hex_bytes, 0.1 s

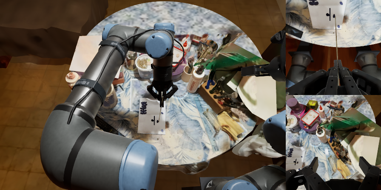R 373 522 353, -3 88 48, 100 1 4, 88. L 66 707 325, 0 80 -60, 100 1 1, 3. Camera 940, -2 89 46, 100 2 0

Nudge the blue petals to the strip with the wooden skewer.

8008008008008008000008067F07FC800800800FFF
